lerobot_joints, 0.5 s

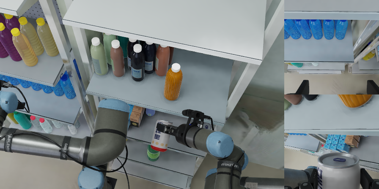R joints 0 -41 -120 -67 70 72, 230 8 449, 37 61 -70, 28 -79 -54, 65. L joints 11 -75 -93 -107 62 101, 190 670 410, 49 -1 -87, 1 -100 1, 88. Camera -245 -25 1505, 49 13 -86, 26 -96 0
{"right_j1.pos": -0.1, "right_j2.pos": -40.6, "right_j3.pos": -120.1, "right_j4.pos": -67.3, "right_j5.pos": 69.7, "right_j6.pos": 71.7, "right_grip.pos": 75, "left_j1.pos": 10.6, "left_j2.pos": -74.6, "left_j3.pos": -93.5, "left_j4.pos": -107.1, "left_j5.pos": 62.3, "left_j6.pos": 100.9, "left_grip.pos": 100}

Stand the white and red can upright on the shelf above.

{"right_j1.pos": -27.9, "right_j2.pos": -45.6, "right_j3.pos": -111.2, "right_j4.pos": -58.3, "right_j5.pos": 83.4, "right_j6.pos": 32.5, "right_grip.pos": 28, "left_j1.pos": 10.6, "left_j2.pos": -74.6, "left_j3.pos": -93.5, "left_j4.pos": -107.1, "left_j5.pos": 62.3, "left_j6.pos": 100.9, "left_grip.pos": 100}
